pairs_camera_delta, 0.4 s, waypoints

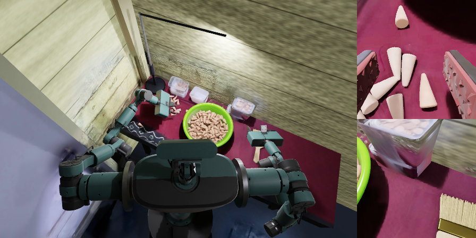R 426 50 1158, -4 -46 89, 100 -1 4, 86. L -25 -61 1351, 68 27 68, -4 94 -34, 42. Camera 1237, 1 -45 -89

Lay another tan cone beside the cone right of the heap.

L: position x=-160 y=+52 z=-10 rotation rx=-0.7 ry=-2.2 rz=+25.5 grip=-1
